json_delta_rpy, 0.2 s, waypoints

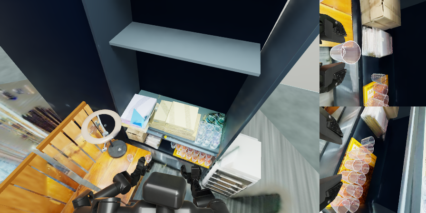R 388 -207 161, 85 1 -53, 3 -100 3, 70. L 448 115 91, 77 -32 -55, -39 -92 0, 46. Camera -48 33 1397, 63 0 -78, 2 -100 2

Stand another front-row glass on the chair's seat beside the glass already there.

{"right": {"position": {"x": 20.4, "y": 27.5, "z": -22.7}, "rotation": {"roll": 0.5, "pitch": -3.5, "yaw": -8.5}, "grip": 0.68}, "left": {"position": {"x": -20.6, "y": 64.8, "z": -1.6}, "rotation": {"roll": 0.1, "pitch": 0.0, "yaw": 3.0}, "grip": 0.42}}
